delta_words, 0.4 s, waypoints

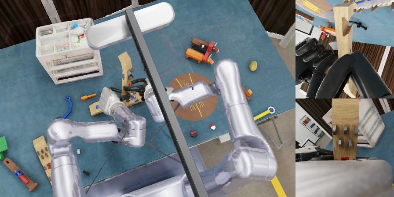R -73 1096 464, -92 22 34, 40 64 66, 44, tips -16 93 120, -32 125 143, -31 74 86, -43 74 67, -58 71 57. L -87 1109 439, 60 44 67, -80 34 49, 22, tips 19 97 115, 44 112 140, 34 77 77, 47 83 63, 62 81 51. Camera 1262, 0 94 35, 100 0 0

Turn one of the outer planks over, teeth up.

R right 0 tipright 1 close 44t500500500i500501500m500500500 L left 1 near 2 tipleft 1 open 11t501499501i500503501
